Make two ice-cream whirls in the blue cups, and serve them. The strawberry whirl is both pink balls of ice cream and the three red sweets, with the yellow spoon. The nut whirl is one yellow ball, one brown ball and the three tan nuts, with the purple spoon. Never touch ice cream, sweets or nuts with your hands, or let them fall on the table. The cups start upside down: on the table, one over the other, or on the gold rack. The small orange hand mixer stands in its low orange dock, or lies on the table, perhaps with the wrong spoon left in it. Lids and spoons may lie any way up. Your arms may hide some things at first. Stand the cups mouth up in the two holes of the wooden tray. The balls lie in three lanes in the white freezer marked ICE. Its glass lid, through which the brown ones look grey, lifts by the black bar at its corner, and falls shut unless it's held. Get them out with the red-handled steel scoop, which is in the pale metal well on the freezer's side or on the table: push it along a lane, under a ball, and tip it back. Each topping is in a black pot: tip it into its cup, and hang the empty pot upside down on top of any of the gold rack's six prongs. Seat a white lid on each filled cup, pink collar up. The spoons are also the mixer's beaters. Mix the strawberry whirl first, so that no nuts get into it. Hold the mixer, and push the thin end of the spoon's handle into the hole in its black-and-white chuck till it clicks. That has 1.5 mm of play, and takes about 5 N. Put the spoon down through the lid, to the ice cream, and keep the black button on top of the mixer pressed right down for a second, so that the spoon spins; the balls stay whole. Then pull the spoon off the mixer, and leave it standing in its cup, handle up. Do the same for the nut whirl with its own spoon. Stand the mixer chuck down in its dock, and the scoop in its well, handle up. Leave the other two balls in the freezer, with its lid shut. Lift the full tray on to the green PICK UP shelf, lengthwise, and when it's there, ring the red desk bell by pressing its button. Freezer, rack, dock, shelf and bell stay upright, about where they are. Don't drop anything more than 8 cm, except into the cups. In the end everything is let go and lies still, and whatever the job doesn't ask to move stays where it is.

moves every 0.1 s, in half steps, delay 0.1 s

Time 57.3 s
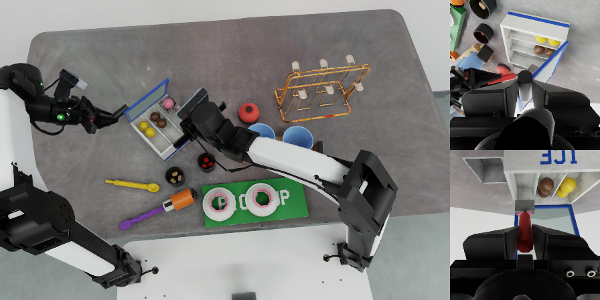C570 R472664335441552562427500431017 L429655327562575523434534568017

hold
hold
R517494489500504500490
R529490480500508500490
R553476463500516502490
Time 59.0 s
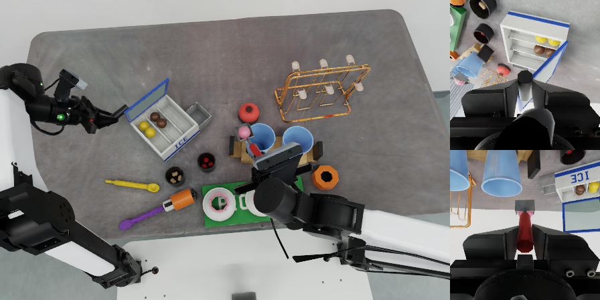C570 R522647298474554580405498470017 L429655327562575523434534568017

R625500466506528496490
R622512474506524496490
R618522478504522496490
R588512496488518495490
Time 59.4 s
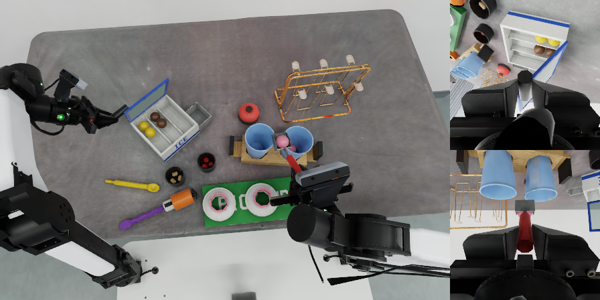C570 R543648290485553583401498483017 L429655327562575523434534568017

R561498512474514492490
R528484524458504493490
R510480529449498491490
R502480528445494490490
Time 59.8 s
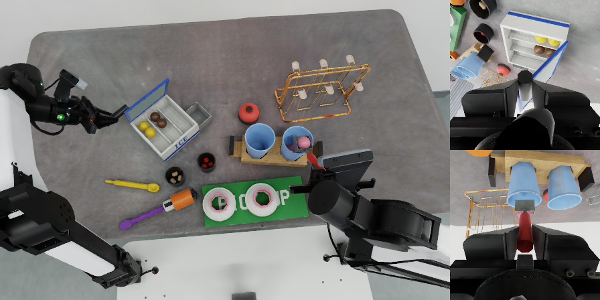C570 R552646294493569572400498492017 L429655327562575523434534568017

R502482524443494490490
R505484518448494493490
R505486514452496493490
R506492500470496494490
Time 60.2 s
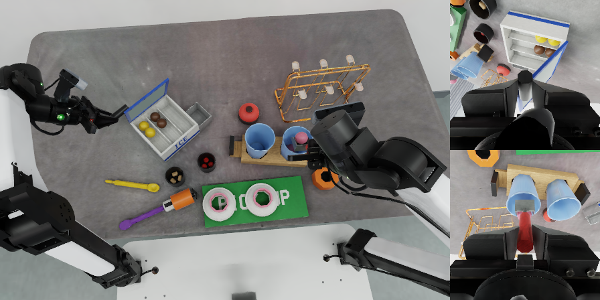C570 R551642302495589545400499492017 L429655327562575523434534568017

R509500491488496497490
R509500487
R506498494
R506502494
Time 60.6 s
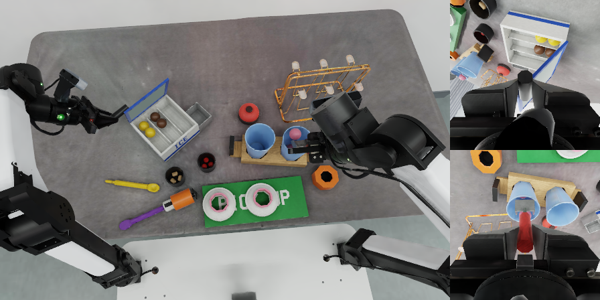C570 R551641302496592538401500490017 L429655327562575523434534568017

R506502494
R503496484516500499490
R498494474534500502490
R451492491534492504490
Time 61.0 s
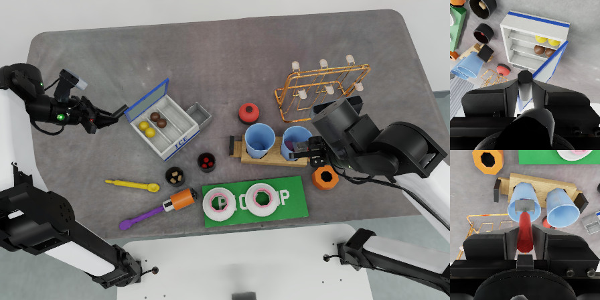C570 R551641299496590542401501488017 L429655327562575523434534568017

R405496516524484506490
R374504530512478505490
R372500531508478505490
R371498533508476505490
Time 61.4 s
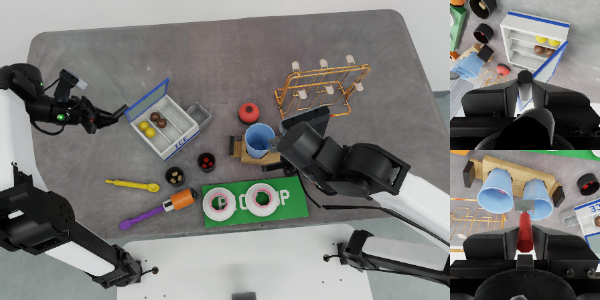C570 R534642301488585551403501476017 L429655327562575523434534568017

R372498531506474504490
R370504527504472504490
R370510525504472504490
R370520523504472502490
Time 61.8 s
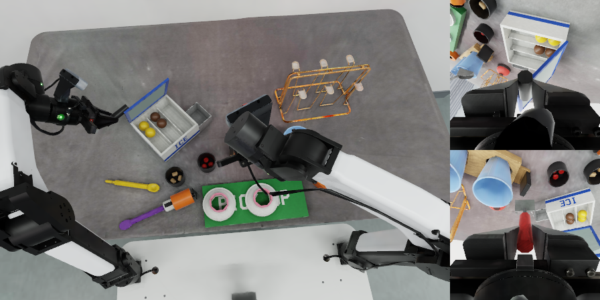C570 R509644307479584550408501460017 L429655327562575523434534568017

R370526521504472502490
R373532517502472504490
R373538517502472504490
R377536518504474504490
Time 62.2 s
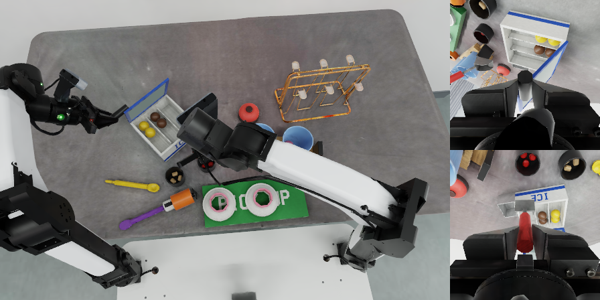C570 R485651311470584546417501445017 L429655327562575523434534568017

R381532518504474504490
R405522514502480502490
R429516509502484502490
R466510502500490500490
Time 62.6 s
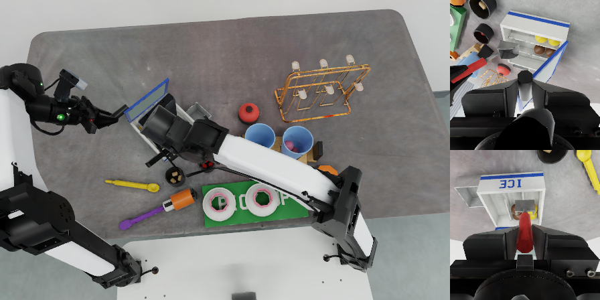C570 R465657315462582542425500433017 L429655327562575523434534568017

R486504499
R494500498
R494500500
R494504500
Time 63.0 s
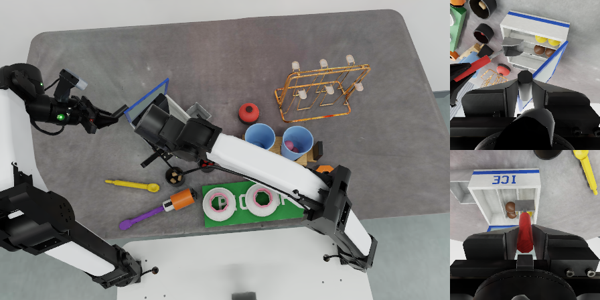C570 R462657315461583541427500431017 L429655327562575523434534568017

R494504500
R496502500
hold
hold
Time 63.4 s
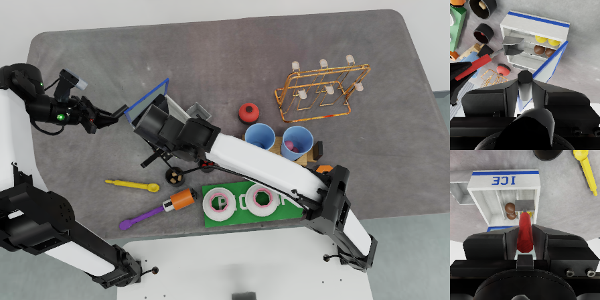C570 R462658315461583541428500431017 L429655327562575523434534568017

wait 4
R498512500504500502490
R498524500506500502490
R500526500506500502490
R502516504508500505490
R498504504508502505490
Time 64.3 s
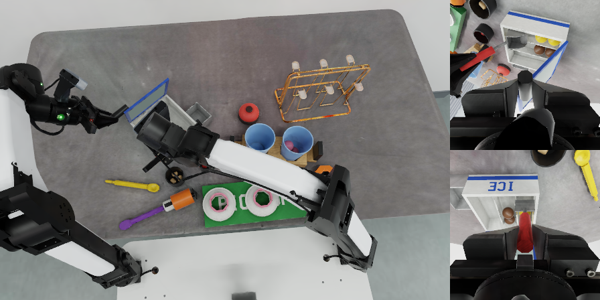C570 R461663314460582542428501430017 L429655327562575523434534568017

R496500502
R496500498
R498506496
R500516498
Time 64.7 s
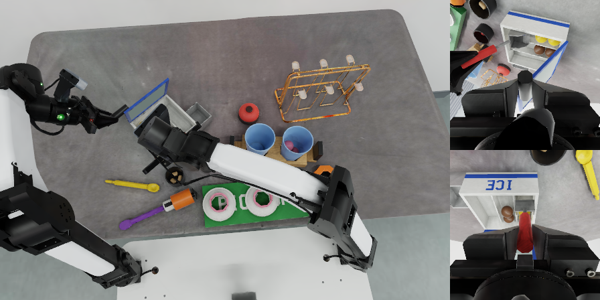C570 R461664314459580544428502430017 L429655327562575523434534568017

R502528500
R502534502
R499530508
R489518517
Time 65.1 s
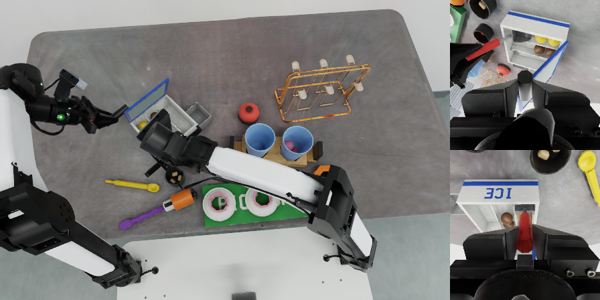C570 R461669314459580544428502431017 L429655327562575523434534568017

R482512525502500502490
R480508529
R478504529504500504490
R480504527
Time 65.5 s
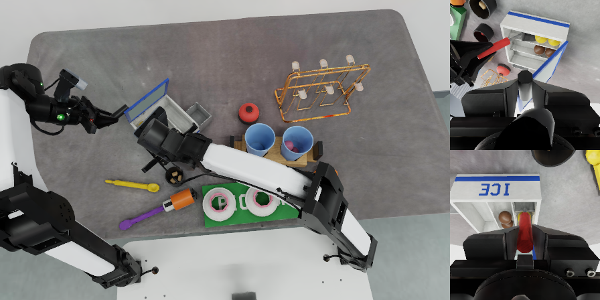C570 R457672318458579545428502431017 L429655327562575523434534568017

R478504527504500504490
R489502517
R495500508
R508504497511500511490
